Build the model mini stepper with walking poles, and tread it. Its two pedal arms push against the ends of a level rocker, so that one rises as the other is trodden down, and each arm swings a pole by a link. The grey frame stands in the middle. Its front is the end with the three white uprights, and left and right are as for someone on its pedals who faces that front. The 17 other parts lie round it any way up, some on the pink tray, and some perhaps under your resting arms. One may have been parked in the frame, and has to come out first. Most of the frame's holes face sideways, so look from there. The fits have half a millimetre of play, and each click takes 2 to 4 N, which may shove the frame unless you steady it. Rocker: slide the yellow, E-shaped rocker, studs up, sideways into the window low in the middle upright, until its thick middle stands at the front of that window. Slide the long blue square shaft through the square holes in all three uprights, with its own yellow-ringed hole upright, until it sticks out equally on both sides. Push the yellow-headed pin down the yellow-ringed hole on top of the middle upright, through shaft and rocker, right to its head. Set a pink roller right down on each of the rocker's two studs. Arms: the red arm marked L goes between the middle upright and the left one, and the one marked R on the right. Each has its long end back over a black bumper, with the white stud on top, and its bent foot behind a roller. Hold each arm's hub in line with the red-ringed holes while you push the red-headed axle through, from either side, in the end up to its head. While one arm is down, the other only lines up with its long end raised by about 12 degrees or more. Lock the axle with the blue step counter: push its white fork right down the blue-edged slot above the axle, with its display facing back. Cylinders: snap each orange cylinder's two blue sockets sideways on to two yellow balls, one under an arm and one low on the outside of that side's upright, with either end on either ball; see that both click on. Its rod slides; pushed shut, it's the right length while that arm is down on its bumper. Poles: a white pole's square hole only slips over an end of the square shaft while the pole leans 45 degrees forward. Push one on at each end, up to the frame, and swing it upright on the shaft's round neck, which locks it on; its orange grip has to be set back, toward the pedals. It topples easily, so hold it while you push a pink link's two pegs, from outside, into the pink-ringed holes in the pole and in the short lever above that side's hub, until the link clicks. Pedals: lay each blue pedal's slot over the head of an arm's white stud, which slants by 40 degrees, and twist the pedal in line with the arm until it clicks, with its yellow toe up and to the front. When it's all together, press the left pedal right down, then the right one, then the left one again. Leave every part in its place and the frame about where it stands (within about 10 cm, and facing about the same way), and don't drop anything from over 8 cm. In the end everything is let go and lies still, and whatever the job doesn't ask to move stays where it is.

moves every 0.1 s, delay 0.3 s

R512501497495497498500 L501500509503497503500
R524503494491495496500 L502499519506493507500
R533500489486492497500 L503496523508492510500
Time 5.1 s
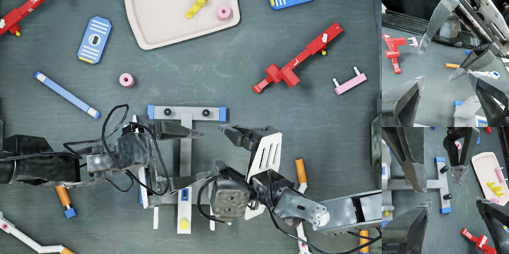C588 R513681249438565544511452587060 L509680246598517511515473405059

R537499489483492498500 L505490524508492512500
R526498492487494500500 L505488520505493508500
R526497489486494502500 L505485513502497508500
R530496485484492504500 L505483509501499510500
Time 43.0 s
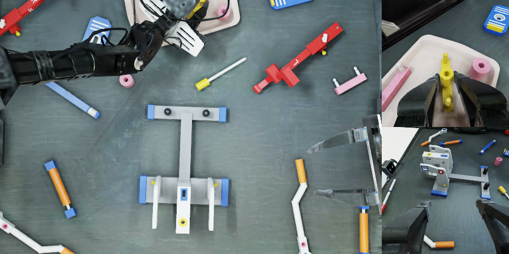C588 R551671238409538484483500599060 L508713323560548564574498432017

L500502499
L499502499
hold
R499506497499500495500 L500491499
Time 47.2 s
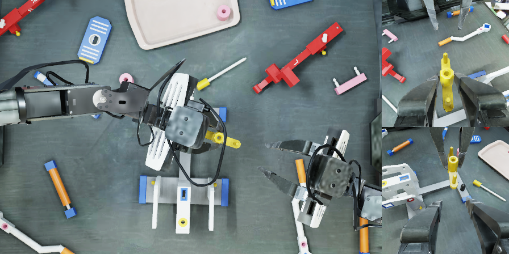C588 R531672244418550529534500594030 L515676252580553473469498405017

L504493496
L504494497
L503494497
L503493497
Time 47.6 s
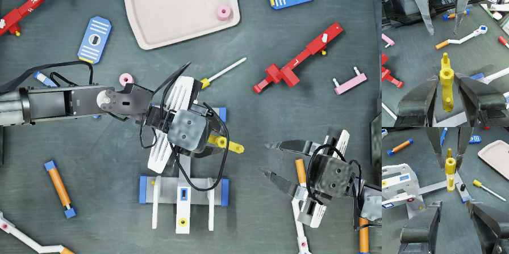C588 R531672244418550529534500594030 L516676250580552471467498406017

L502494497
L501496498
L501498499
hold
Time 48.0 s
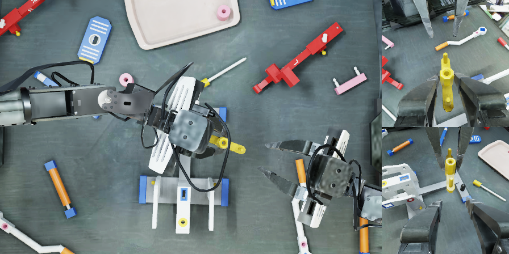C588 R531672244418550529534500594030 L517675250580552470466498406017

hold
hold
hold
hold
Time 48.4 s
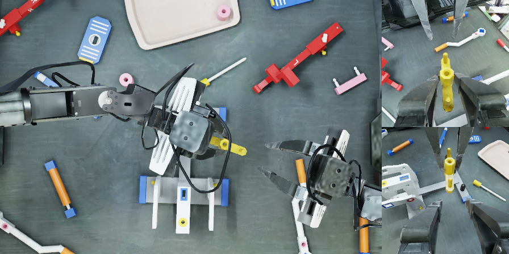C588 R531672244418550529534500594030 L517674250580551470466498406017

R492506503500501500500
R486510505
R482512506
R487508506
R489506505500501501500
R490505505
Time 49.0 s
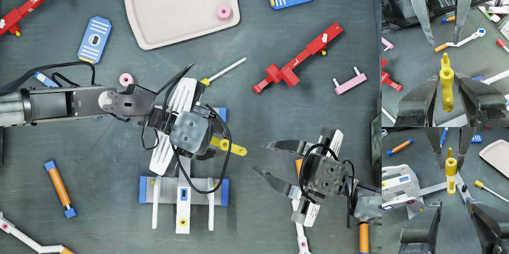C588 R529674245418550529534501594030 L517674249580551470466498406017

R490505505
R492503505
R493502505
R493502505
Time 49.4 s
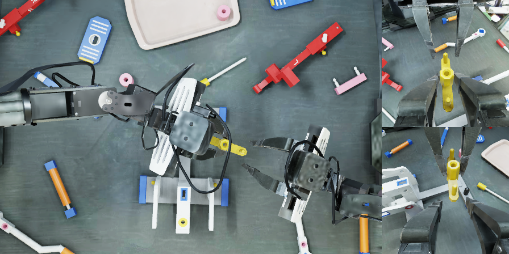C588 R525677245418550530535501594030 L517674249580551470466498406017

R492502505
R492502505
R495502504
R498500504
